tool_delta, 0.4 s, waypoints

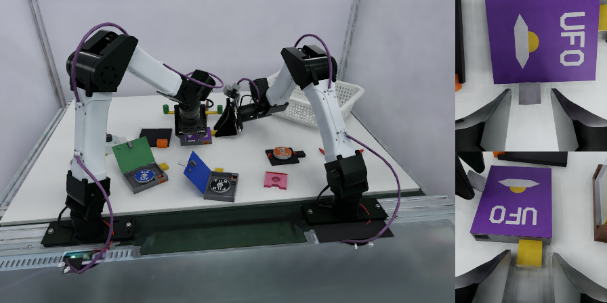R -35 587 1002, -97 21 -11, -11 -1 99, 45. L -115 570 922, -7 76 64, 99 0 11, 45. Camera 607, 0 56 83, 100 0 0

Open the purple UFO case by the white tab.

R498499501501500500501 L498499502500500499501
